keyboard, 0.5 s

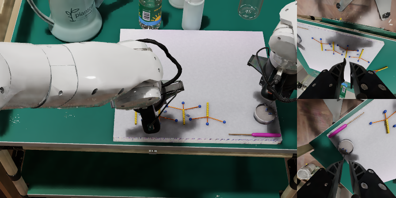R 292 801 553, 9 98 15, -84 0 55, 19. L 17 779 525, 14 90 41, -96 22 -15, 12. Camera 870, 1 83 56, 100 -1 0

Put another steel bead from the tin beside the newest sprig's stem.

R> a2 f5 s2 x7 L> r1 k2 q10 l5 x1
